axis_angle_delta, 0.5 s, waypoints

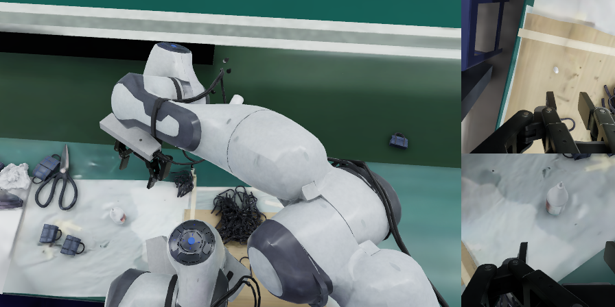R 455 227 94, -50 29 -81, 50 87 0, 80. L 248 30 79, 3 -3 -100, 97 25 2, 30. Camera 95 -28 1019, 43 3 -90, 8 -100 0

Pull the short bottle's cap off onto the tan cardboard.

right position: 0.0 0.1 -0.3; rotation: 0.36 0.91 -0.19 0.2; gripper: 8.0
left position: -0.6 1.0 2.4; rotation: 0.86 0.35 0.37 1.9; gripper: 3.0
